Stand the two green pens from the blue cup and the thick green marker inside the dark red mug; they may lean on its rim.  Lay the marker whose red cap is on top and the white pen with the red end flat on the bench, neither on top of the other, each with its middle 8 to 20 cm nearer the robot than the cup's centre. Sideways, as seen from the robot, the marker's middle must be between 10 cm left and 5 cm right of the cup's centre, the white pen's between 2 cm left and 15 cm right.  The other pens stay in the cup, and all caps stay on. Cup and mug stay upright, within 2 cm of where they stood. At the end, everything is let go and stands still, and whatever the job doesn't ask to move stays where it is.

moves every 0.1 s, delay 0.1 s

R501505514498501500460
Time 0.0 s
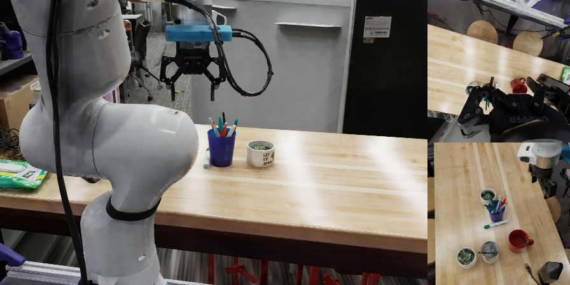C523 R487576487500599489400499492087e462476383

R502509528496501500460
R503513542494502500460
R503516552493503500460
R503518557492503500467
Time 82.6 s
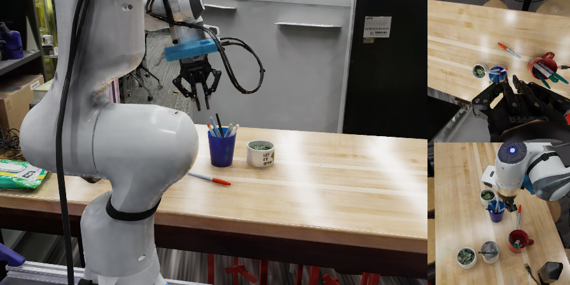C523 R493589522521597491402521499020e466481417

R505506511487512490500
R506508509489511491500
R509510506490509492500
R511510502490509492500
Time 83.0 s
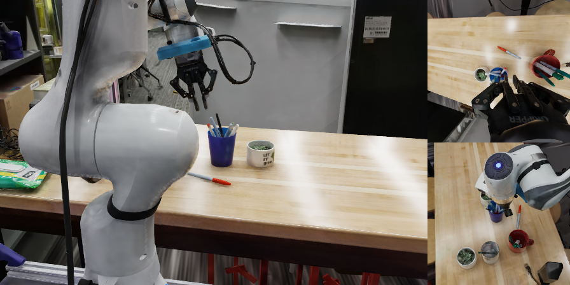C523 R492591523526594479404528506020e466484425

R511509501491508493500
R510506502493506494500
R509504502495504495500
R509502502496503496500
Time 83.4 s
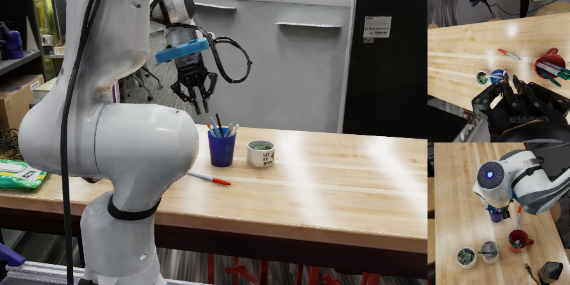C523 R492593523528593474405531509020e466486429

R508500501496502496500
R508500501496502496500
R508500501496502496500
R506502502497502497500
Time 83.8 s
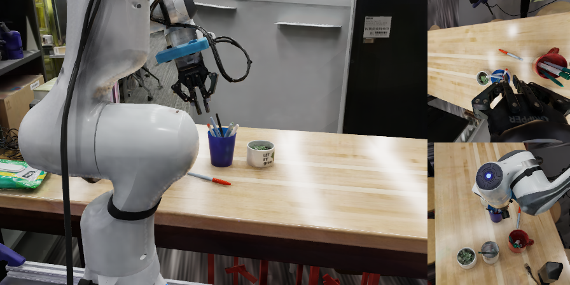C523 R493592523529592472406533510020e466487430

R504502502498501498500
R502502501
hold
hold
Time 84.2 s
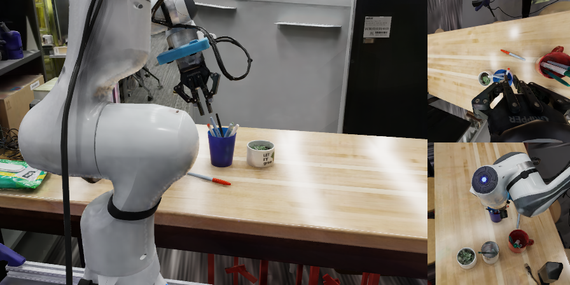C523 R495593523530591470407535510020e466488432

R499498499
R499499499
hold
hold
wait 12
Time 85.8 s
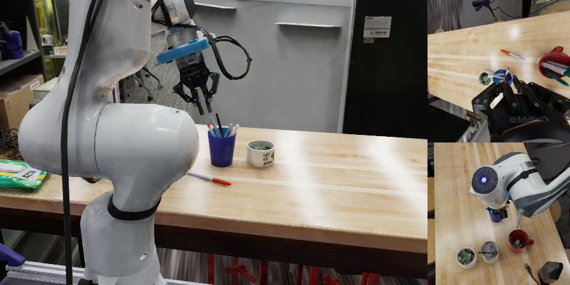C523 R494593523531590470407535510020e466488432

hold
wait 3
R502506497500500501500
R503511494500499502500
R504518491
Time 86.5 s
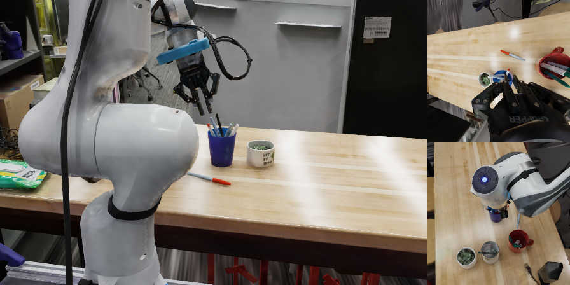C523 R495594522530590470407535510020e467488431

R505520491500499503500
R504519492501498503500
R503514495501498502500
R502511497501498502500
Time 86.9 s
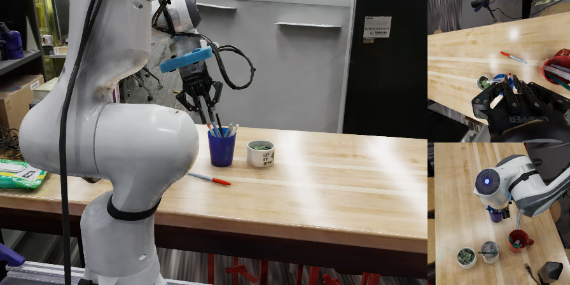C523 R496599520529590469406534510020e467488431

R502509499
R503509499
R504509499
R504508500
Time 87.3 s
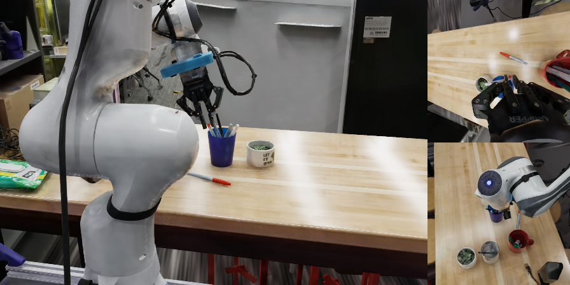C523 R496602518529591469406533510020e467488431

R504508500
R504508501
R504506502
R504504503
